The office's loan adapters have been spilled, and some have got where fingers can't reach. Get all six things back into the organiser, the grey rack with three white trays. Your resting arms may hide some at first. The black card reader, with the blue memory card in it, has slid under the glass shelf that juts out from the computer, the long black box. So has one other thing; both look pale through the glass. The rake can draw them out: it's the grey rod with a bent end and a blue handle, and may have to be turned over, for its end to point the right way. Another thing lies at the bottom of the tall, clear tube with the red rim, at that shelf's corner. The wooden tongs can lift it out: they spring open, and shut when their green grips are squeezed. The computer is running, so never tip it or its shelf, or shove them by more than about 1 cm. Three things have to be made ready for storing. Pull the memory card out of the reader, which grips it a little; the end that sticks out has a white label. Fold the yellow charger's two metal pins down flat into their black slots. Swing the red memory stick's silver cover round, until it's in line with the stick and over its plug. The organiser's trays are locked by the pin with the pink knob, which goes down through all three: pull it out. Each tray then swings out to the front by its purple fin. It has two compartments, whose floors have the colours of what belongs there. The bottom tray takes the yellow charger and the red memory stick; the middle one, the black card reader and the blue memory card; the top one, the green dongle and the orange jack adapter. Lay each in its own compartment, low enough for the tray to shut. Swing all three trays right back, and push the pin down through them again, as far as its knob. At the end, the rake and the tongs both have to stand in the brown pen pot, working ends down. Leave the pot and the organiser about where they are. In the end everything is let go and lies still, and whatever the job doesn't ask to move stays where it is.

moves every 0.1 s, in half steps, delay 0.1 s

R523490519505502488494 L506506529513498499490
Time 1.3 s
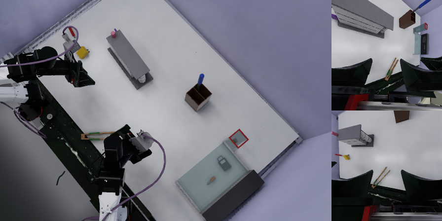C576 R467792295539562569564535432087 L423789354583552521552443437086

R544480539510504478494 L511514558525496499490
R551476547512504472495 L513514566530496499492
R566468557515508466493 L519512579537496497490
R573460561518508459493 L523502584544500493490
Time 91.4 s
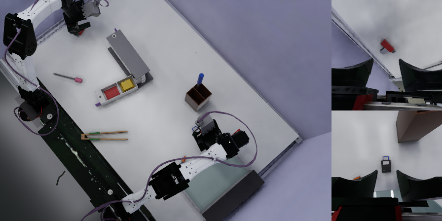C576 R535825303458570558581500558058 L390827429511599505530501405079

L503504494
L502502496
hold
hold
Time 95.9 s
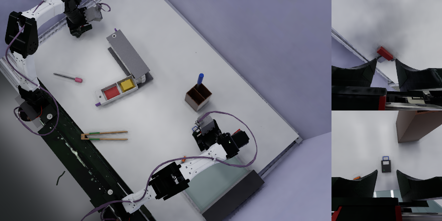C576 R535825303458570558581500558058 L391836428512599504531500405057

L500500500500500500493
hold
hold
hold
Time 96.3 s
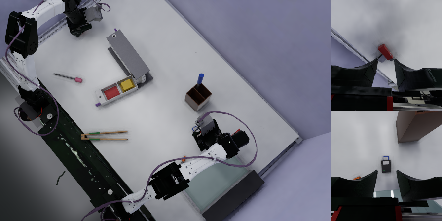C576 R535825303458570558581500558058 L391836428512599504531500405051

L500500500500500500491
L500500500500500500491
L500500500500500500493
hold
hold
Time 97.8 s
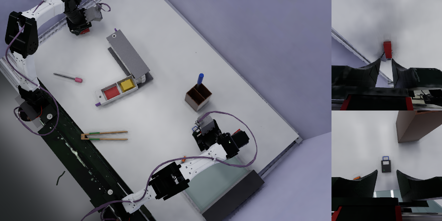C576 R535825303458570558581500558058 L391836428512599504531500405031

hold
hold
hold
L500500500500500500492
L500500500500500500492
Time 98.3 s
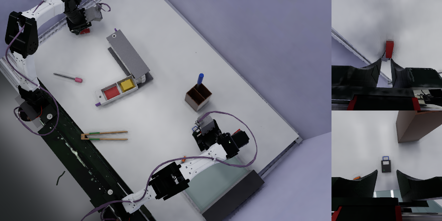C576 R535825303458570558581500558058 L391836428512599504531500405027

L500500500500500500493
hold
hold
hold
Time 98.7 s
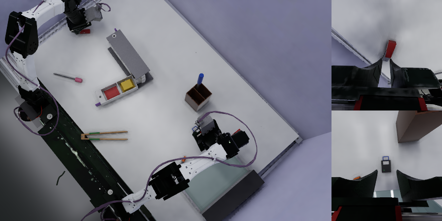C576 R535825303458570558581500558058 L391836428512599504531500405022

L500500500500500500490
hold
hold
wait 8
L500500500500500500521
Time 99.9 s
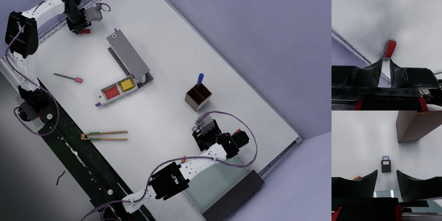C576 R535825303458570558581500558058 L391836428512599504531500405022

L499500498500500500521
L500500500500500500518
hold
hold
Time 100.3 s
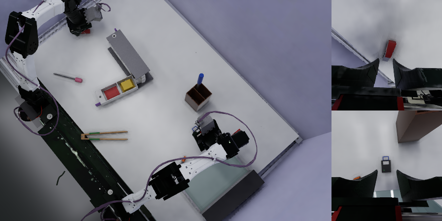C576 R535825303458570558581500558058 L391836428512599504531500405041

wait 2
L499454498
L499408498
L500410500
L501424502
L496454493
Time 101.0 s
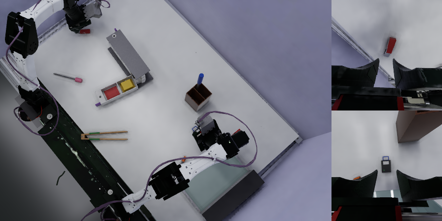C576 R535825303458570558581500558058 L391830429512599504531500405041

L495466487
L497464495
L500464500
L500466500
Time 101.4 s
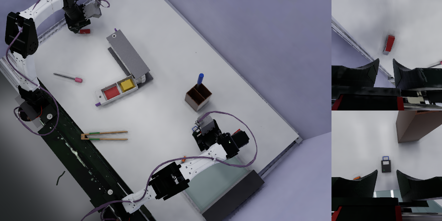C576 R535825303458570558581500558058 L391829428511599501531498405041

L501464502505500497500
L501464502505500497500
L501466502505500497500
L502464503507500496500
L502464503507500496500
L502466503507500496500
L502464503507500496500
L502466503507500496500
L502466503507500496500
L500466504507500496500
L499464503505500497500
L501464502506500499500
L501466502506500499500
L500466504508500498500
L500464504508500498500
L500466504508500498500
L500466504508500498500
L500466504508500498500
L505466501508506486500
L510468501511512475500
L517470502513518467500
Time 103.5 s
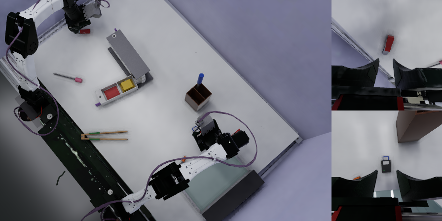C576 R535825303458570558581500558058 L392830427514599500530496405041

L519470505516524460500
L521470516519524457500
L522472517520526456500
L525472515520526456500
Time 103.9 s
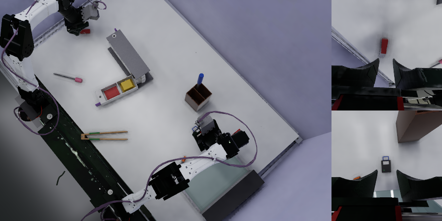C576 R535825303458570558581500558058 L393830425530595500521494402041

L529472513520528456500
L525470515518522464500
L519466517517516474500
L512466516516510484500
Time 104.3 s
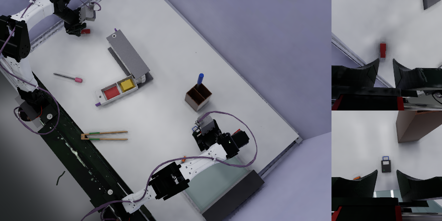C576 R535825303458570558581500558058 L396831426544590500512494401041

L507466512514508487500
L503468510511506491500
L501468509511504491500
L501468509512504493500
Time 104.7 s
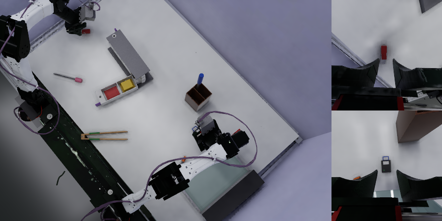C576 R535825303458570558581500558058 L397831426546589500510495401041

L501468509510502494500
L499468510510502494500
L499468510510502494500
L499468510510502494500
L499468510510502494500
L499468510510502494500
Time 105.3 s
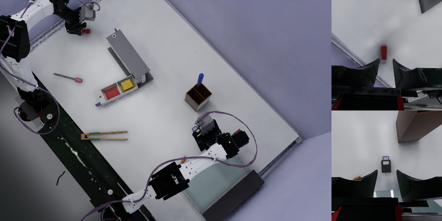C576 R535825303458570558581500558058 L397831426546589500510495401041

L500470507510502494500
L500480504506502494500
L501494502
L502504499
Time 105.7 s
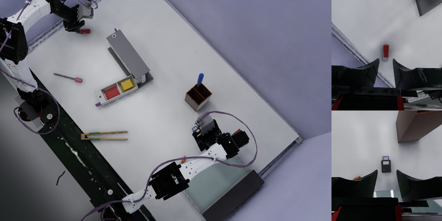C576 R535825303458570558581500558058 L397826427549587504510500400041

L499508498
L499508498
L499508498
L499508498
L499508498
L499508498
L499508498
L499508498
L501508497
L499520498
L497532499
L498536501
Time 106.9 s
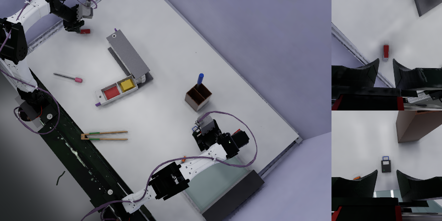C576 R535825303458570558581500558058 L397826427550587504509500400041

L498536504
L500536504
L500534504498502501500
L499534503
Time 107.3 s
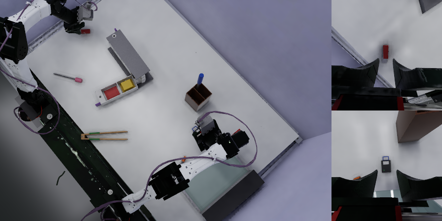C576 R535825303458570558581500558058 L396830427549587504509500400041

L499530503
L499530503
L501528502
L501524502
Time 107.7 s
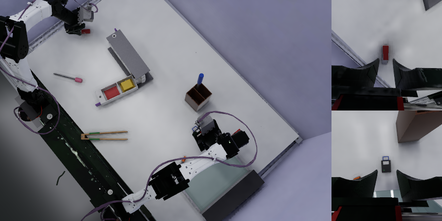C576 R535825303458570558581500558058 L396833427549587504508500400041

L500520500
L500516500
L500516500
L499514498
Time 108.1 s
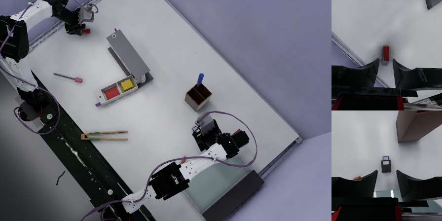C576 R535825303458570558581500558058 L396834428549587504508500400041

L499510498
L499504498
hold
hold
L499502498500500500466
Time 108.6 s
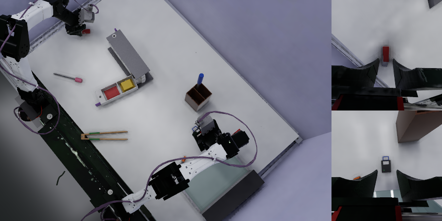C576 R535825303458570558581500558058 L396835428549587503508499400041

L499502498500500500466
L500502500500500500476
L500502500501500502491
L500502500501500502491
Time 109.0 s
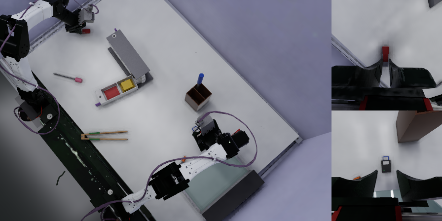C576 R535825303458570558581500558058 L396835428549587503508499400018

L500502500501500502490
L505464488
L510424478500498500490
L525422451500494500490
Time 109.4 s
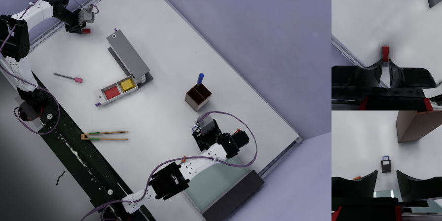C576 R535825303458570558581500558058 L396835427549587503508499400018

L535422433503488501490
L546432424504486500490
L544458414501484502490
L539474424502478503490
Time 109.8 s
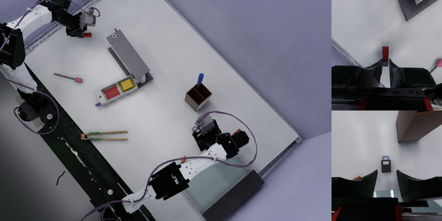C576 R535825303458570558581500558058 L402827417551586502509498400018

L534480431505476504490
L539474436506476503490
L541470439510474501490
L541470443509474499490
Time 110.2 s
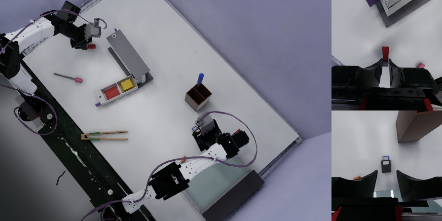C576 R535825303458570558581500558058 L407827402549587502513495401018

L539474440509472499490
L542476441509472499490
L540476442509472499490
L542476441511472498490
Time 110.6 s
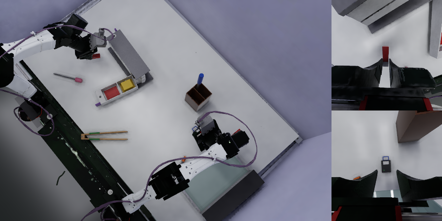C576 R535825303458570558581500558058 L415825388547588505519495402018

L543474442510470497490
L541476443510470497490
L544474444510468497490
L544474444510468497490
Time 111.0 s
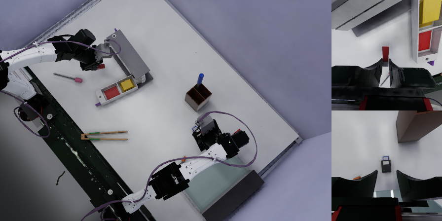C576 R535825303458570558581500558058 L420825376546588508524496403018

L544474444510468494490
L544472444510468494490
L545470446511468491490
L544466453511468491490
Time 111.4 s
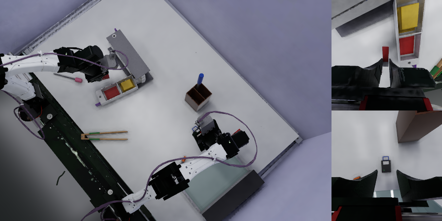C576 R535825303458570558581500558058 L426824363543589511530497405018

L538466471510470489490
L538468482510472489490
L537472488508476490490
L536476486509480492490
